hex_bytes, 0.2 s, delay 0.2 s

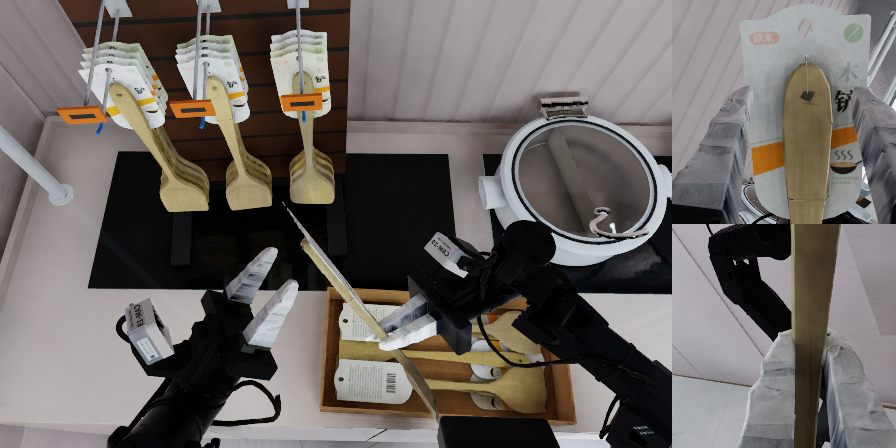R 56 594 130, -90 -7 -43, -41 47 78, 16. L -57 457 159, 54 -56 63, 43 -46 -78, 49. Camera 1042, 0 91 42, 100 0 0

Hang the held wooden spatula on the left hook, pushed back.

800800800800800800FFF7D88088587FD7F47F1969
